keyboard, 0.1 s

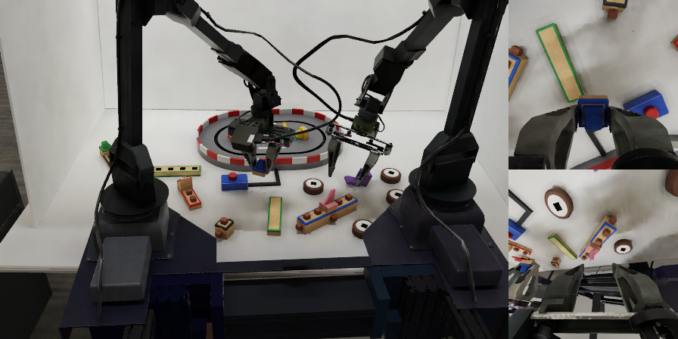R 206 595 900, -32 87 -38, 89 14 -44, 54. L 17 603 938, 1 100 0, -91 1 41, 31. Camera 713, 0 55 84, 100 0 0

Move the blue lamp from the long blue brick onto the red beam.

L> a24 w6 q6 x31
